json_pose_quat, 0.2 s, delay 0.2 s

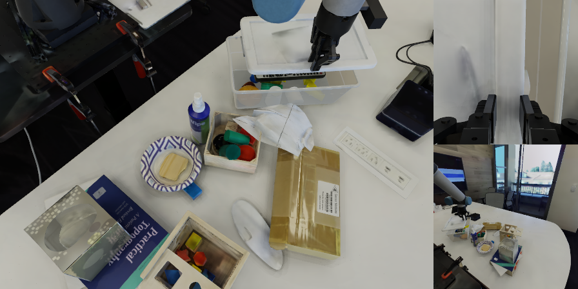R 571 342 157, 0 0 -100, 72 -69 0, 18. Camera 716 -191 670, -30 34 -89, 74 67 1
{"arm": {"position": [0.571, 0.342, 0.157], "rotation": [0.001, -0.919, -0.393, 0.002], "gripper": 0.018}}

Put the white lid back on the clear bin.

{"arm": {"position": [0.567, 0.280, 0.159], "rotation": [0.001, -0.920, -0.392, 0.000], "gripper": 0.000}}
